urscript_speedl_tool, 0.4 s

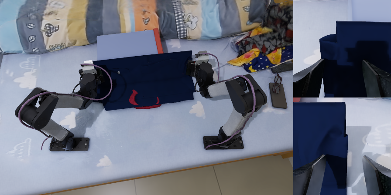R 254 886 649, -12 23 97, 99 1 12, 59. L -313 874 594, -14 19 97, 99 -1 14, 59. Camera 983, -2 90 44, 100 2 0

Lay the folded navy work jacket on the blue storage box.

speedl(in_tool([0.001, -0.001, 0.001, 0.00, -0.01, 0.00]), a=5) # right
rq_move(255) # right
speedl(in_tool([0.001, 0.002, 0.001, 0.00, 0.00, 0.00]), a=5) # left
rq_move(255) # left
